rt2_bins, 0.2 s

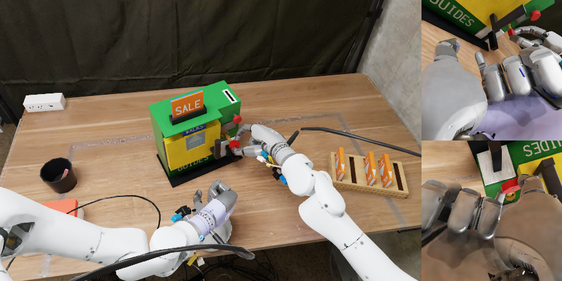R 606 -89 130, 30 53 -79, -88 48 -2, 29, tips -63 -141 230, -60 -181 231, -30 -142 132, -9 -145 129, 10 -152 121. L 492 22 96, 95 19 -27, 19 -98 0, 31, tips -56 152 216, -56 195 217, -24 157 120, -4 160 116, 15 165 107. Camera 35 94 876, 62 -11 -77, -18 -98 0

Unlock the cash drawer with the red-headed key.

0 131 129 128 128 128 128 255 128 128 128 128 128 128 128 128 128 128 128 128 128 128 128 128 128 128 128 128 128 174 128 128 128 128 128 128 128 128 128 128 128 128 128 128 128
